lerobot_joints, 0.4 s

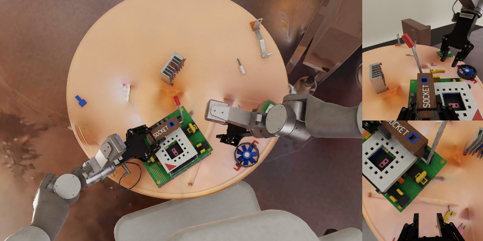R joints 55 51 -116 -92 56 12 -3, 327 -150 95, 26 43 -87, 86 -52 0, 31. L joints -24 30 76 -53 -36 -36 -30, 360 19 126, 26 -93 -27, -96 -27 0, 32. Camera 113 32 1304, 22 -7 -97, -30 -95 0
{"right_j1.pos": 55.4, "right_j2.pos": 51.0, "right_j3.pos": -115.9, "right_j4.pos": -92.3, "right_j5.pos": 55.7, "right_j6.pos": 11.9, "right_j7.pos": -3.2, "right_grip.pos": 44, "left_j1.pos": -24.1, "left_j2.pos": 29.9, "left_j3.pos": 75.9, "left_j4.pos": -53.0, "left_j5.pos": -35.7, "left_j6.pos": -36.2, "left_j7.pos": -30.4, "left_grip.pos": 46}

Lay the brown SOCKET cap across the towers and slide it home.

{"right_j1.pos": 55.4, "right_j2.pos": 51.0, "right_j3.pos": -115.9, "right_j4.pos": -92.3, "right_j5.pos": 55.7, "right_j6.pos": 11.9, "right_j7.pos": -3.2, "right_grip.pos": 44, "left_j1.pos": -23.9, "left_j2.pos": 30.4, "left_j3.pos": 75.9, "left_j4.pos": -53.1, "left_j5.pos": -35.7, "left_j6.pos": -36.4, "left_j7.pos": -30.6, "left_grip.pos": 26}
